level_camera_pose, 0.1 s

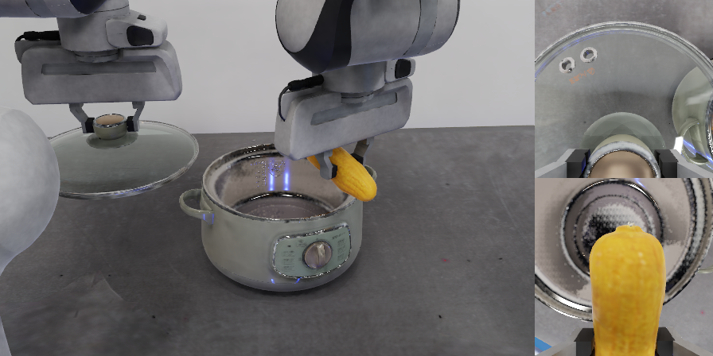R 99 314 615, 1 100 -3, 82 1 57, 36. L -215 279 671, 0 100 0, 100 0 8, 46. Camera 506, 0 48 88, 100 0 0
R525578404501600497582501557036 L446570418500600500600500508046

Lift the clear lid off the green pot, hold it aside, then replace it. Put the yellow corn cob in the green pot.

R519578410500600499582501557029 L437570417500600500600500507039
